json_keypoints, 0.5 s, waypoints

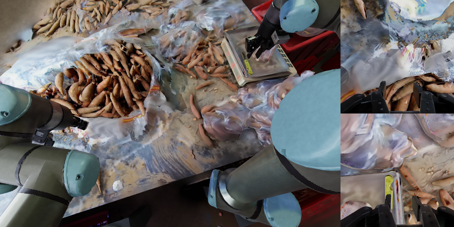R 550 -494 993, -1 0 -100, 17 99 0, 36. L 454 275 996, 29 7 -96, 55 81 22, 47. Camera 161 -3 1536, 38 -10 -92, -28 -96 -1
{"right": {"points": [550.4, -494.1, 1113.3, 545.0, -521.4, 993.2, 554.5, -466.0, 993.3]}, "left": {"points": [419.9, 267.1, 1111.2, 472.6, 302.3, 1003.9, 435.8, 248.1, 989.1]}}

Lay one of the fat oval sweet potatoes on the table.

{"right": {"points": [550.4, -494.1, 1113.2, 545.0, -521.5, 993.2, 554.5, -465.9, 993.3]}, "left": {"points": [540.0, 247.2, 1117.7, 609.2, 272.9, 1017.2, 561.4, 230.5, 996.0]}}
